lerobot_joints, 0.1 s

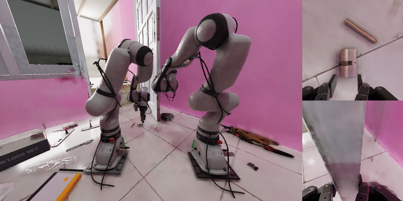R joints 4 -18 40 -159 32 195 -10, 463 -5 324, 73 30 -62, 37 -93 -1, 39. L joints 86 -26 -118 -150 -44 151 -104, 373 156 45, -3 9 -100, 93 37 0, 42. Camera -532 -1 537, 96 7 -28, 6 -100 -2
{"right_j1.pos": 3.7, "right_j2.pos": -17.9, "right_j3.pos": 40.0, "right_j4.pos": -158.9, "right_j5.pos": 32.5, "right_j6.pos": 195.4, "right_j7.pos": -10.0, "right_grip.pos": 44, "left_j1.pos": 85.7, "left_j2.pos": -26.0, "left_j3.pos": -117.6, "left_j4.pos": -149.8, "left_j5.pos": -44.4, "left_j6.pos": 150.7, "left_j7.pos": -104.4, "left_grip.pos": 48}

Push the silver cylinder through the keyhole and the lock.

{"right_j1.pos": 4.3, "right_j2.pos": -19.1, "right_j3.pos": 39.9, "right_j4.pos": -160.0, "right_j5.pos": 32.7, "right_j6.pos": 195.1, "right_j7.pos": -9.8, "right_grip.pos": 0, "left_j1.pos": 89.4, "left_j2.pos": -27.4, "left_j3.pos": -121.7, "left_j4.pos": -148.9, "left_j5.pos": -47.3, "left_j6.pos": 151.7, "left_j7.pos": -102.4, "left_grip.pos": 48}
